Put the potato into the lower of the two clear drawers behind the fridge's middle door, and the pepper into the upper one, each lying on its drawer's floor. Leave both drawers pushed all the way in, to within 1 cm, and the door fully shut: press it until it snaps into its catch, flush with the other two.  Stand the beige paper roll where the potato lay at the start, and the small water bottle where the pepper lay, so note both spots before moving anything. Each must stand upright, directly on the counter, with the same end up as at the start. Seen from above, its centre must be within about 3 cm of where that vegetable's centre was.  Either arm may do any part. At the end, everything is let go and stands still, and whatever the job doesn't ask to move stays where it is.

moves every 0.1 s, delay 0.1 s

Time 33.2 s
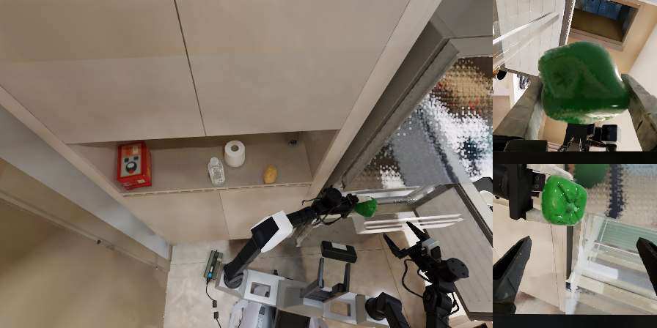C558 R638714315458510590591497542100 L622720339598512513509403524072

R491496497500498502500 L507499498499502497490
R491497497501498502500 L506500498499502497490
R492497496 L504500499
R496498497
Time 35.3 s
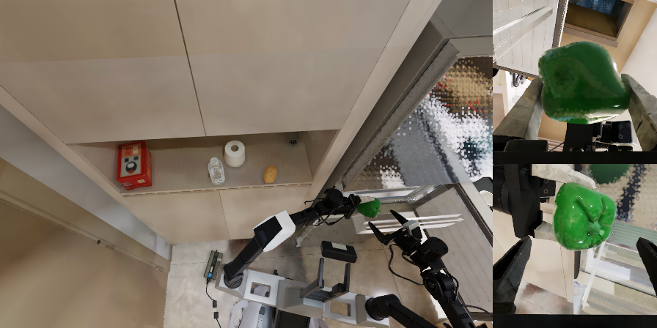C558 R628716328458520588590500543100 L624720338599509511506403525072

R492505514
R494503512
R495502510
R495503509
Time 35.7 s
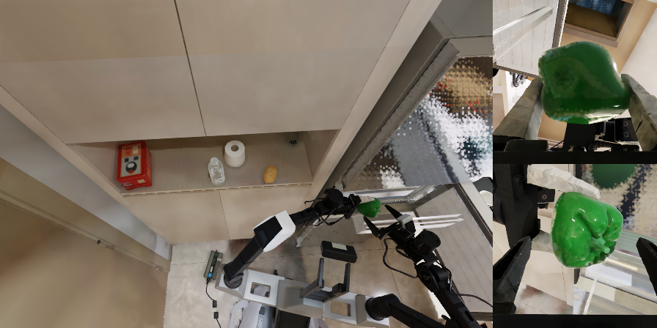C558 R625717333457521588590499544100 L624720338599509511506403525072

R496502508
R496502508
R496502508
R497502507
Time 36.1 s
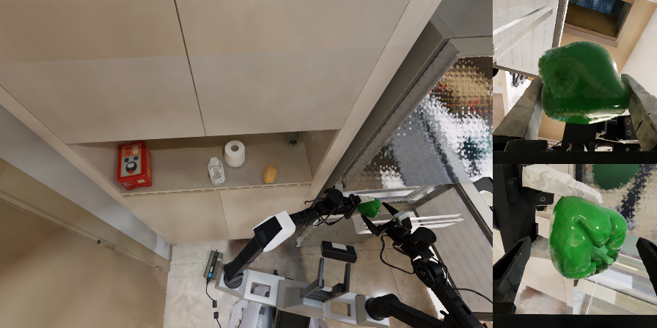C558 R624718335457521588590499544100 L624720338599509511506403525072

R498501504500500500460
R499500502500500500460
R499500501500500500460
R498500500499499500460
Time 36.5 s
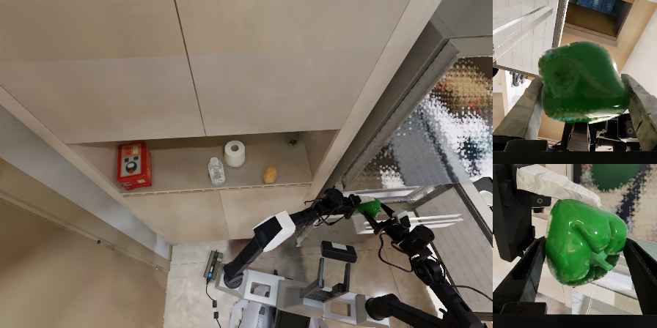C558 R624718337458521588590499543071 L624720338599509511506403525072

R498500500499499500460
R498499501500499501460
R498500500500499501460
hold
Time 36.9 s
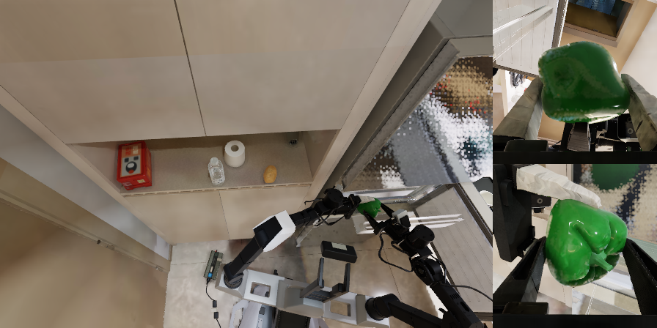C558 R624718337458521588590499543070 L624719338599509511506403525072

hold
hold
hold
L500500500500500500530
L500500500500500500530
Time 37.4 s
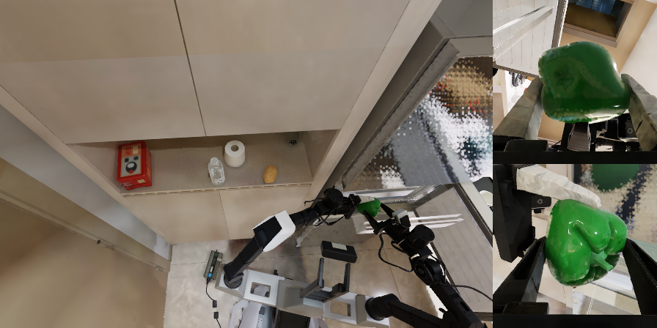C558 R624718337457521588590500544070 L624719338599509511506403525076

L500500500500500500524
R503500501 L500501500500500501507
R503500501
R503500501
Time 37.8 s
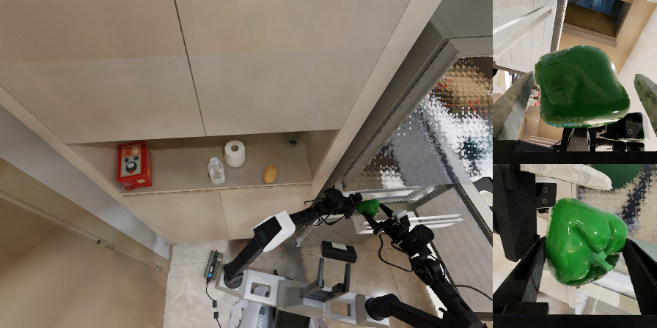C558 R623718337456521587589501545070 L624719338599508511506403525100

hold
L486499499
L471498497
L461497497
L458491498
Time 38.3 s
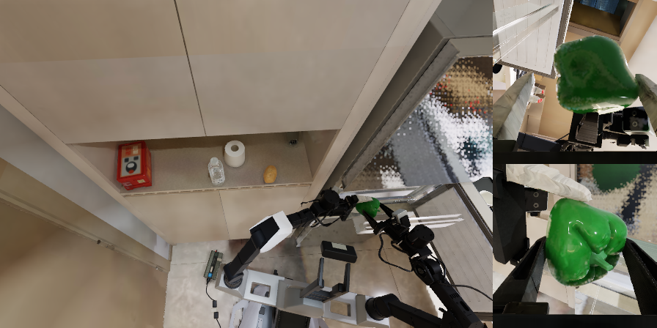C558 R623718337456521588590501544070 L619721337599511510508404526100

L459495499502498501500
L460499500504497504500
R507506502498500497490 L460500503508495507500
R514513504495499495490 L460500505511493510500
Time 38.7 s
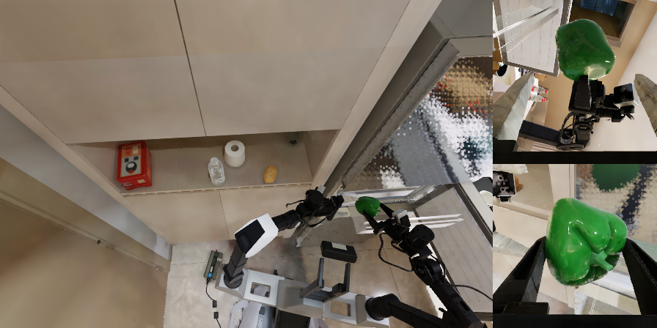C558 R624718337457521588590499544070 L602719336598513513511402519100

R518518506493499495490 L460501506512492511500
R520518507494500495490 L460502505512492511500
R520517507494500495490 L460502506513492512500
R519517507493499496490 L460502506513492512500
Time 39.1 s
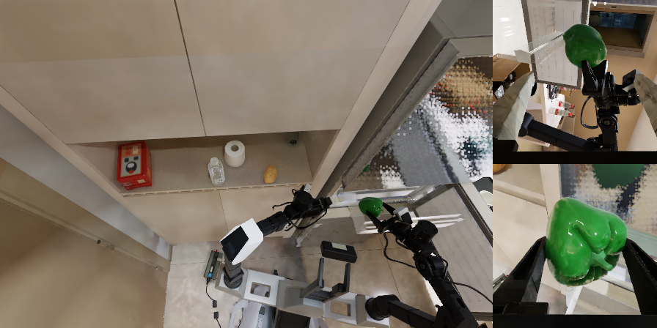C558 R631725339457531585589495546070 L588720339593526527526403502100

R519517507493499496490 L460502506513492512500
R520517507493500495490 L460502505513492512500
R519517507494500496490 L461502506513492512500
R518516508494500497490 L461502506513492511500
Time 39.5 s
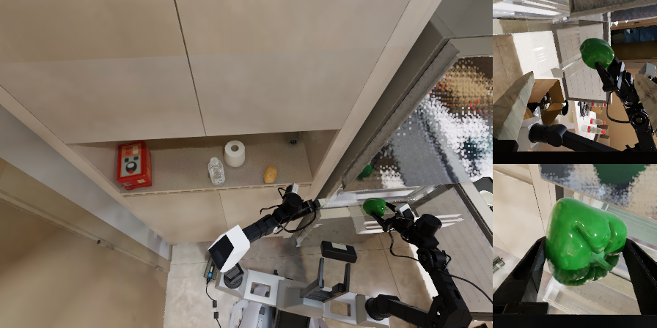C558 R639731342458541581587493548070 L573721341584534542543411487100

R517518508494500497490 L461503506512492511500
R517517509494500497490 L460503505512492511500
R516518510494500497490 L460503506512492510500
R515517512495501498490 L460503506511493510500
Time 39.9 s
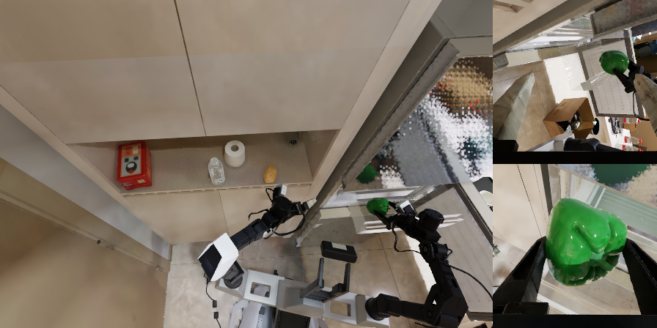C558 R644737345460548579587492549070 L560721344575537555556420477100

R513517513495501499490 L460504507511493510500
R511517514496502500490 L460503508511492509500
R510516516497503501490 L460503508510492509500
R508516517498503501490 L460503508509493509500
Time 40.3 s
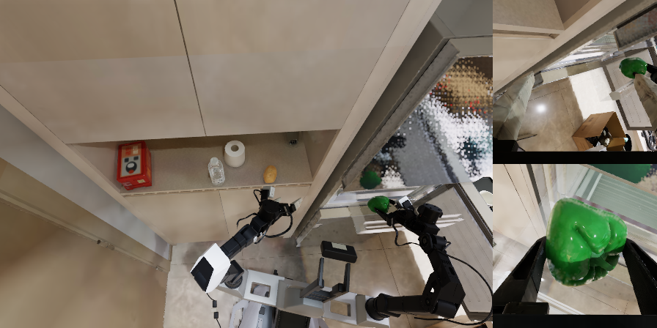C558 R650744351463553577588493547070 L544723347563537568570435470100

R507516519499503502490 L460503509509493508500
R505516520499503503490 L460503509509493508500
R502517518500500499490 L460504509508493507500
R499517516500496496490 L459502510508493507500
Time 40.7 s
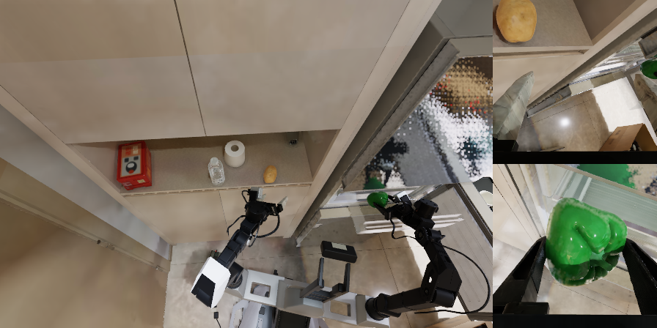C558 R653748358466552578590494544070 L531724350556535575578446467100

R497517513501493494490 L458503511508492507500
R496516511501492493490 L458503511508492506500
R495513508501491492490 L459504511508493506500
R494510506501491491490 L458504511508492507500
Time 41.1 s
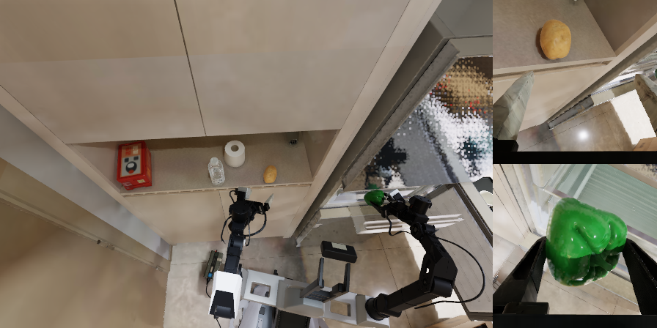C558 R652756363464555576583482552070 L515724354548529583584459466100

R494509504501491492490 L458504511507492507500
R494510502501490492490 L458504510507492507500
R495510502500490492490 L458504511507492507500
R494509501500490492490 L459506511506492506500
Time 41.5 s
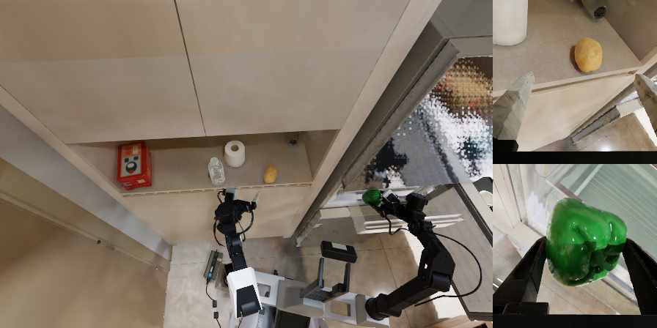C558 R651759364462558572573470562070 L501724358539523589590472467100

R493508501501490492490 L459506511507493506500
R493508501501490491490 L459506510507494506500
R493508501500490491490 L459507510506493506500
R494508501500490492490 L460506510506493506500
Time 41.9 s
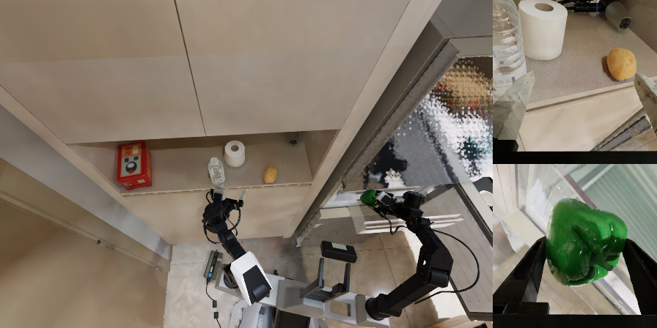C558 R650762364460561569560461570070 L488725361532517593594482471100

R494508501500491493490 L464505508506495506500
R495507501500493494490 L469505507505495505500
R495506501500494495490 L474505505504496503500
R497503500500496497490 L485504502502498502500
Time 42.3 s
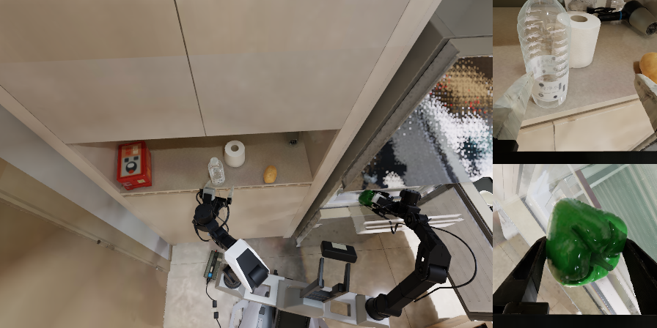C558 R648764365460565565546453575070 L475725365525510596597494475100

R497503500500497498490 L487504502502498501500
R497503500500497497490 L488502502502498501500
R496503500500497497490 L488503502502498501500
R496502499499497498490 L490503502501498501500
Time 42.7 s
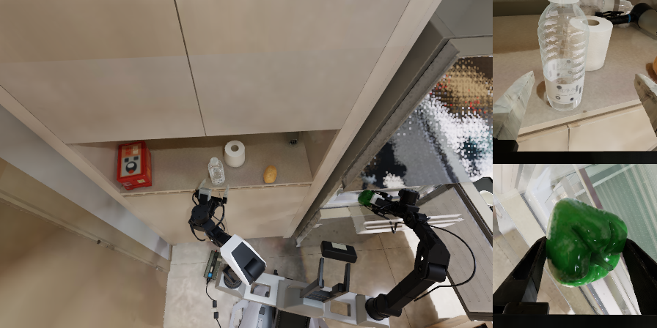C558 R648765365460566564541451576070 L470726366523507597597497477100

R497503499499497499490 L491503502501499501500
R497503499499498499490 L491502501501499501500
R497504499499498498490 L490502501501498501500
R497504499499497498490 L491502501501498501500
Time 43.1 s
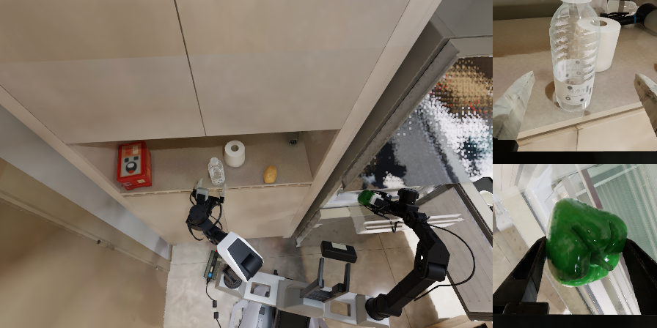C558 R648765365460566563538449577070 L468726367522506597598499478100

R497504499 L494502501
R498504499 L497502500
R498504499 L499501499
R498504498
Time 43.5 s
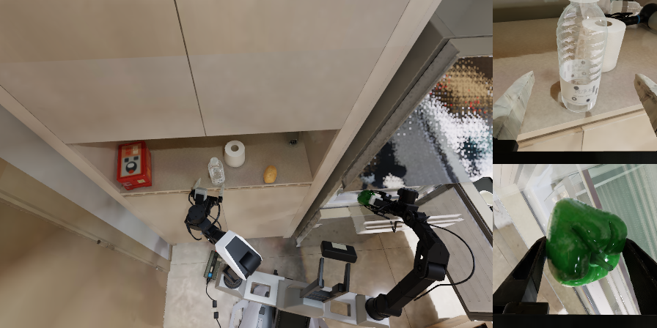C558 R648765366460567563536448578070 L466726367521506598598500479100

R498504498 L499501499
R498503499 L499501499
R498502499
R498502499
R499502499
R499502499
R499502499
R499502499
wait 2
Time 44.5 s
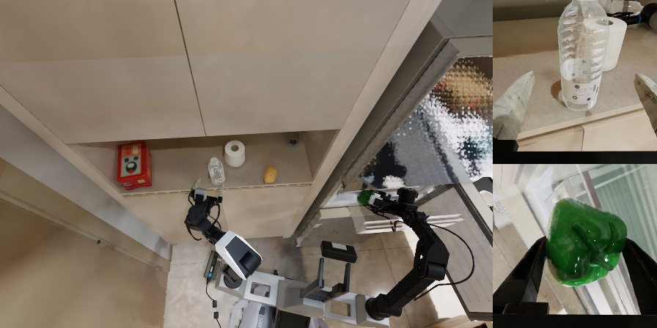C558 R647765366460567563536449578070 L466727367521506598598500479100

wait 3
R500501499500500500515 L503505513494500501500
R500501499500500500515 L506509527488500502500
R500501499500500500513 L511507534487502502500
R503493504 L512506536488503503500
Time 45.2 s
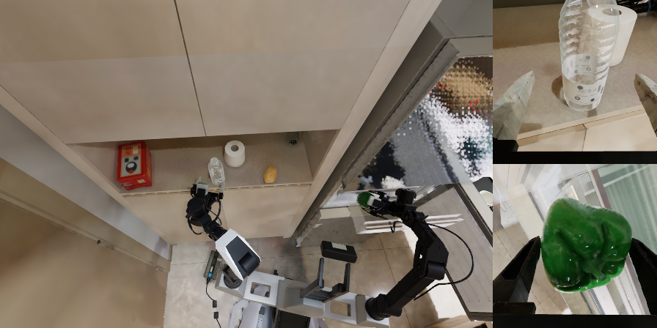C558 R646769364459569559536452580083 L467730375519519597598500481100

R505487503502507505500 L510506533492502502500
R506484501500512511500 L509505530497502500500
R507482500501514513500 L507503518499502500460
R508485499500514513500 L504501508500501500460
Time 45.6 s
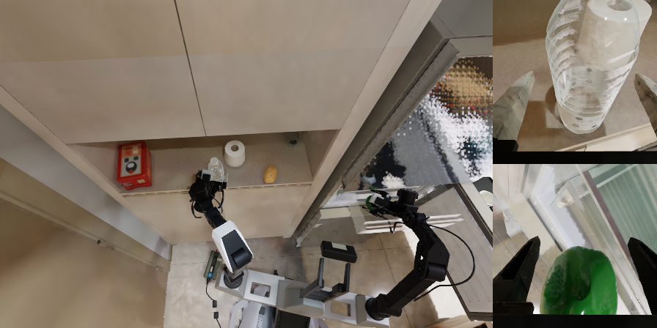C558 R647765365459565564552459575084 L469733385520527594598499480087

R507486498500514513500 L501498502501500500460
R507485498500514513500 L502497501501501500460
R507484498500513512500 L501497501501501501460
R508484498499513512500 L501498501501500501460
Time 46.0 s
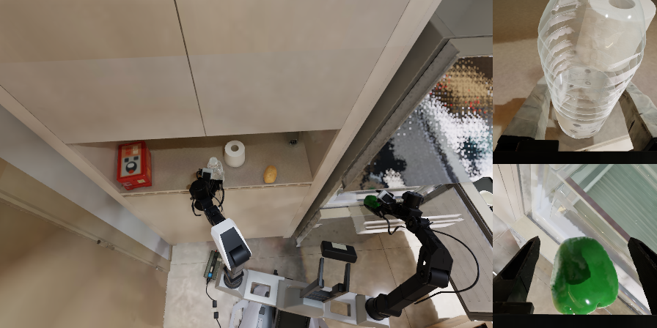C558 R650760364461559571573473563084 L469734385520527594598499480062

R507483497499514513500 L501498501500500500460
R507482495500514513500 L501498500
R505477487500512511500 L500490500
R504472479499511511500 L500483499
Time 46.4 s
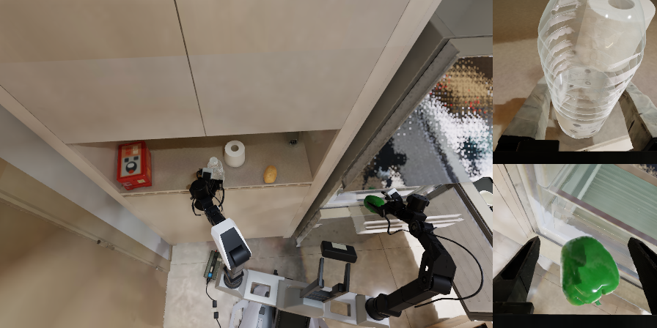C558 R651754362463554576587491548084 L469733386520528594598498480062

R500471473500504504500 L499470494
R497474469501496497500 L498462488
R496480476501495496500 L497465488502500502490
R499484485502498498500 L497475491
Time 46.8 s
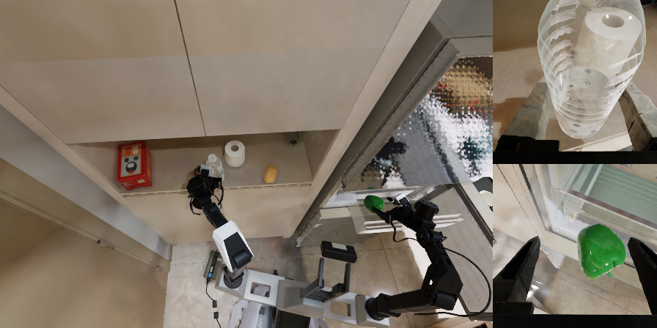C558 R650746351463555575587494548084 L469722383521527594598498479062

R499489490502498499500 L498485494
R500492492 L498490495
R501493494501499498500 L499490496
R500492495 L499490496
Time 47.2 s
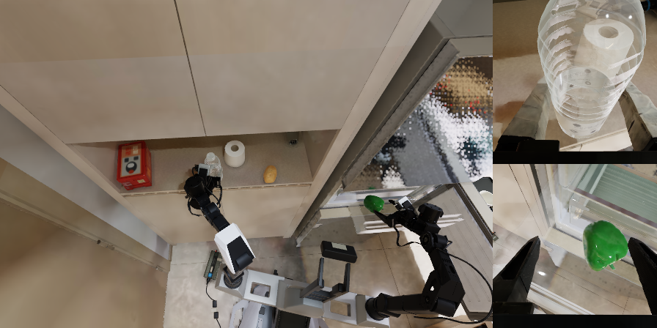C558 R650744347462556574586492550084 L469718381521528594598498479062

R500492495 L499490496
R500493495501499499500 L499491496
R500493495 L499491496
R501495498 L500494497
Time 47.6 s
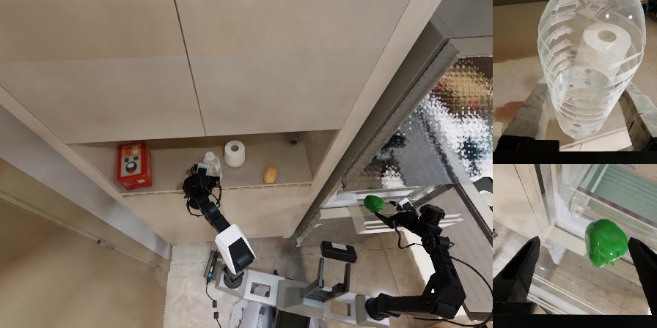C558 R649743345461556573585492551084 L468715380521527594598498479062

R501496499 L500497498
R501496500
R501496500
R501497500
R501497500
R501497500
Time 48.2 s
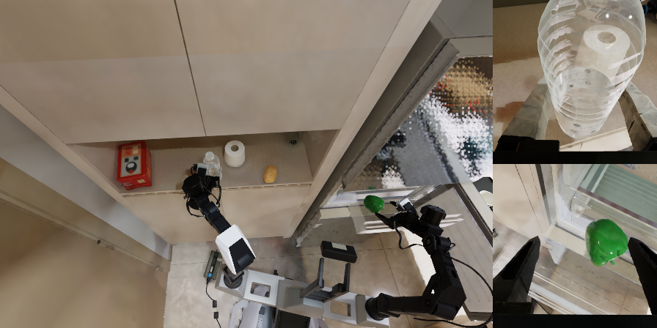C558 R649742345461556573585491551084 L468715380520527594598499479062

hold
hold
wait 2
R510500490502501495492 L513500499
R520501479504503491492 L526500499500501500490
